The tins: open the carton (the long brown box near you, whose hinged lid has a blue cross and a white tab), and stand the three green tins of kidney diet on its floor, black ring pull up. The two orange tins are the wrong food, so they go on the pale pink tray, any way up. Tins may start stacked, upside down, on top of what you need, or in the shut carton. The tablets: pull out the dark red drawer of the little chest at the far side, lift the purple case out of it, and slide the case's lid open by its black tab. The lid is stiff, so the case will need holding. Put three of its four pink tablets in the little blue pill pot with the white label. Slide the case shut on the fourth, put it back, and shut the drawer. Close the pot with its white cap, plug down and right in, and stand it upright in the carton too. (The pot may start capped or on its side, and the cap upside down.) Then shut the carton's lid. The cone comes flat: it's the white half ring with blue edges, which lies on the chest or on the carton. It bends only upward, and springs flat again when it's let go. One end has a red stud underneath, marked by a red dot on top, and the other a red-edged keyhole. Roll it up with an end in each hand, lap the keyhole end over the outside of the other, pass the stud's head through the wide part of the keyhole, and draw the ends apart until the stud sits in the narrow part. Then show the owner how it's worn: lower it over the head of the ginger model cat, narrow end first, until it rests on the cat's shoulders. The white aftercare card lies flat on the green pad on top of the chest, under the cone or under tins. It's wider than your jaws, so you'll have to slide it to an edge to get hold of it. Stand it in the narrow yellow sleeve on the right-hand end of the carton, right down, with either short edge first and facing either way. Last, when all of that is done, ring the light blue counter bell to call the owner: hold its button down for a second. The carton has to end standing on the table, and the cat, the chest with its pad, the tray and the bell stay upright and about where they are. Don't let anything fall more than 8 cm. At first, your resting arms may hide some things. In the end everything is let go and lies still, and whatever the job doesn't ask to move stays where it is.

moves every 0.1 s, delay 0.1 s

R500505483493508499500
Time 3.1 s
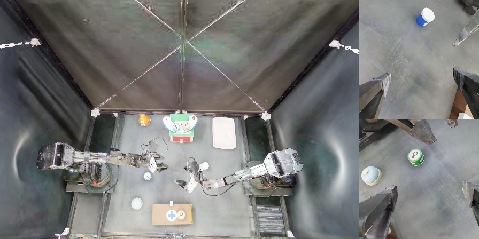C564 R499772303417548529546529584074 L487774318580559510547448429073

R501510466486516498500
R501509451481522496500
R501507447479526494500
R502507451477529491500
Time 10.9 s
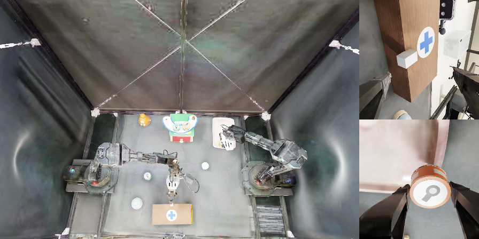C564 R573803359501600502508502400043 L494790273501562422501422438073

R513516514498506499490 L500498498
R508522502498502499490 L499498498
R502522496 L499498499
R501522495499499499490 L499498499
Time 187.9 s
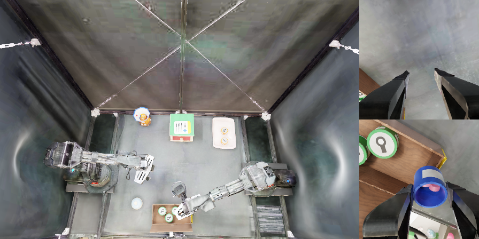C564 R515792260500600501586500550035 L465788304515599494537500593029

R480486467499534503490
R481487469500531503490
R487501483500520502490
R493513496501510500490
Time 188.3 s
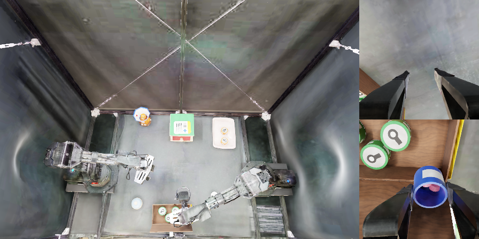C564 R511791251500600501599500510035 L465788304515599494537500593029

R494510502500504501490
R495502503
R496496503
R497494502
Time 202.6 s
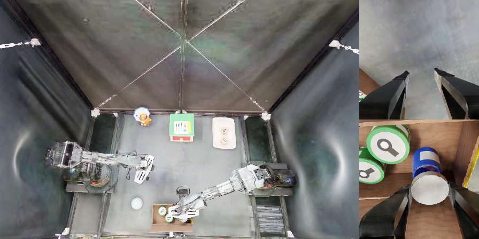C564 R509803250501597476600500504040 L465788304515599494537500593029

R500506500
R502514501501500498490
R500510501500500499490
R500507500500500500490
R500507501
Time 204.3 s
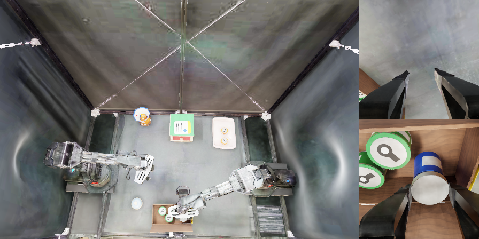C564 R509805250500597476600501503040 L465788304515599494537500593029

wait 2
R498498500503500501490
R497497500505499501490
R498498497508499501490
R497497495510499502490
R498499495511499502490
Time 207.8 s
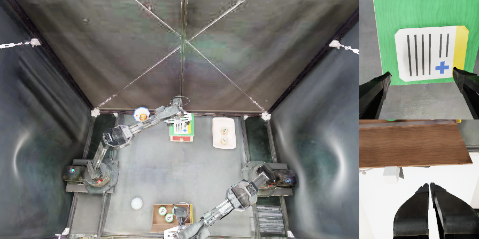C564 R506774232500600501600500504000 L503775375507599511600492506072

R498498491 L500504503
R498492498 L499496503
R499491499 L498496503
R499491499 L499496502
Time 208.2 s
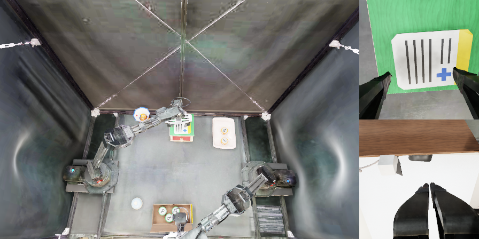C564 R506776228501600502600499504000 L504779375507599510600493505072

R500492498 L498495503
R500494499 L499494502
R500496500 L500494502
R500496500 L500495501
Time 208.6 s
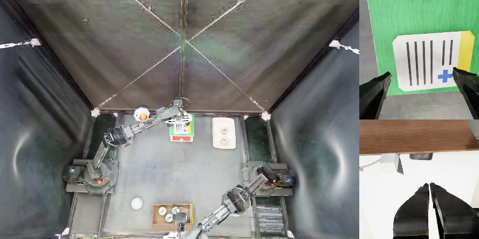C564 R505775228500600501600500504000 L503779376507599510600493505072

R500497500 L500495500
R500497500 L500494500
R500497500 L500496500
R501497500 L500497500
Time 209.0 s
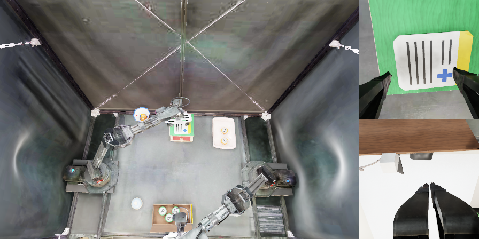C564 R505775228500600501600500504000 L503778376507599511600492505072

R500498500
R500497500
hold
hold
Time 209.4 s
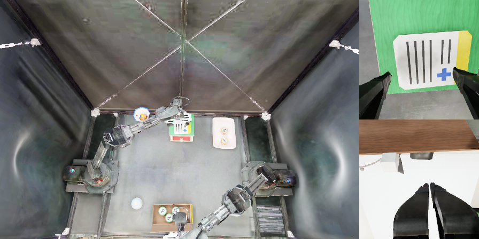C564 R505775228500600501600500504000 L503778376508599511600492505072

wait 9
R501510501
R502519502
R500524514500501500500
R499524524
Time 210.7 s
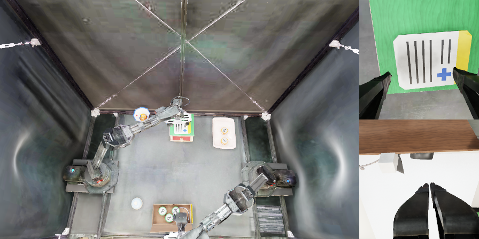C564 R506777228499600500600501504000 L503778376508599511600492505072

R498516539
R497509549
R499506552
R500508551
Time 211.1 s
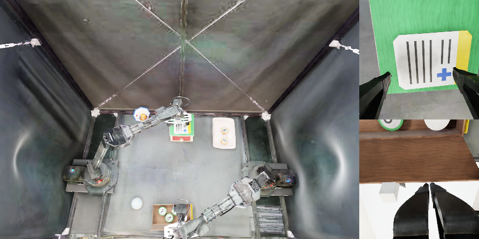C564 R505780239498600500600502504000 L503778376508599511600492505072

R501517549
R502523548501501498500
R502530542
R503535537
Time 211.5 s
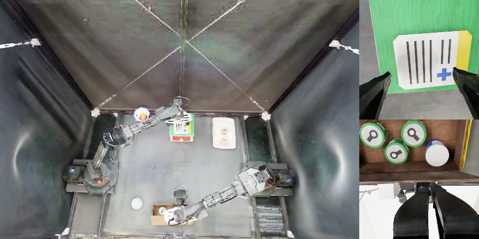C564 R504783254497600500600503503000 L503778376508599511600492505072

R503539528501501496500
R504541522502501495500
R505539516502500496500
R505538513501500496500
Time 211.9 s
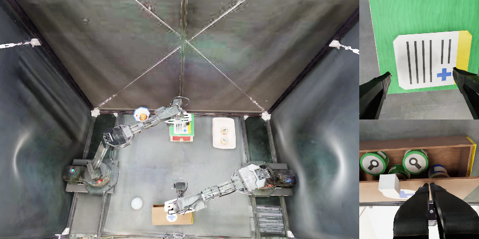C564 R504791262498600500600502502000 L503778376508599511600492505072

R505535511501500496500
R505532511501500496500
R505529506501499496500
R504526501501499497500
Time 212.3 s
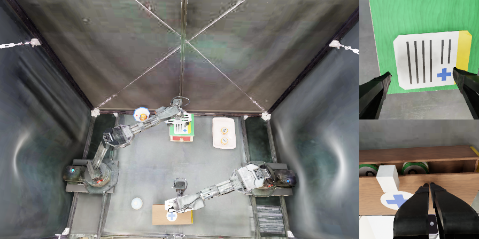C564 R504797264497600500600503503000 L503778376508599511600492505072

R504522501501499497500
R506519501501499496500
R507518501502499496500
R507519502502499496500
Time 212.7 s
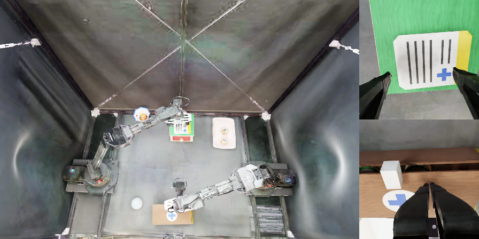C564 R503798264496600500600504503000 L503778376508599511600492505072

R507517502502499496500
R507518502501499496500
R505512502501499497500
R503508502
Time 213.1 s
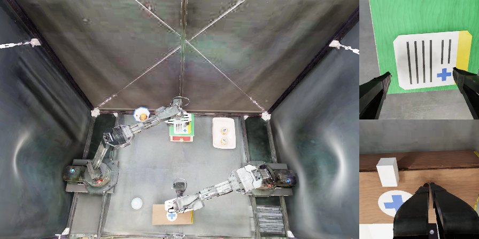C564 R504801264498600501600502503000 L503778376508599511600492505072

R501504502
hold
hold
hold
hold
hold
hold
R501502501
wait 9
R499488502500499501536
R497473503500497503536
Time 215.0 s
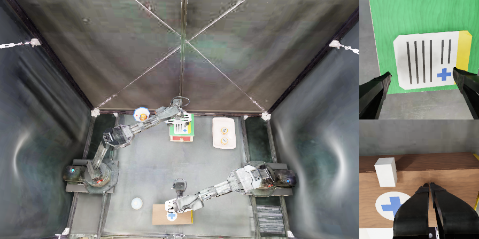C564 R504803264499600501600501504005 L503778376508599511600492505072

R502473517504486508527
R504474530507476514507
R506480536509470517500
R506485539511468518500
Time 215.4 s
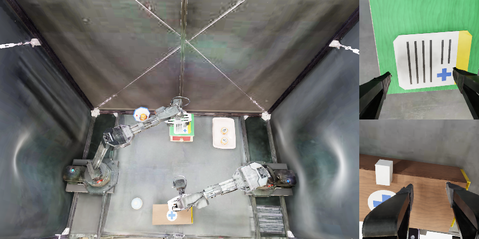C564 R507798270492599507596506526036 L503778376508599511600492505072

R506487538512467517500
R505488537512467517500
R506489538513466515500
R507489538514466515500
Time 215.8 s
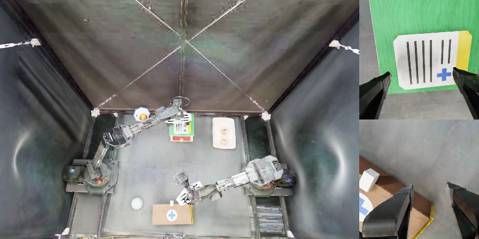C564 R510797283471595514575514565036 L503778376508599511600492505072

R506489538514467514500
R507490538515467514500
R509490542516467515500
R510490545516467516500
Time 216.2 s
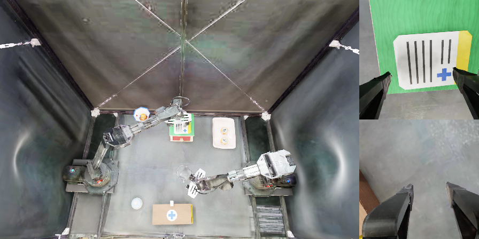C564 R514795296451586514539507592036 L503778376508599511600492505072

R512490555517470518500
R515490561517472520500
R516490560519476520500
R511492540514485514500
